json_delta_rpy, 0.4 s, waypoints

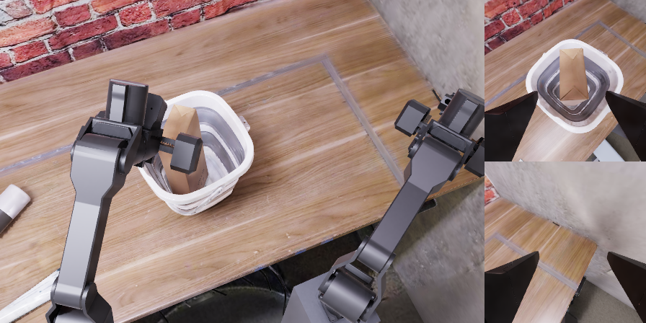R 174 -544 268, 39 -66 -64, -86 -51 -1, 86. L 349 -13 324, 47 -41 -78, -66 -75 0, 86. Camera -144 37 1122, 43 -19 -88, -39 -92 0

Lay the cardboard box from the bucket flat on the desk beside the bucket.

{"left": {"position": {"x": 25.6, "y": -28.7, "z": -81.4}, "rotation": {"roll": -0.3, "pitch": 0.1, "yaw": 1.3}}}
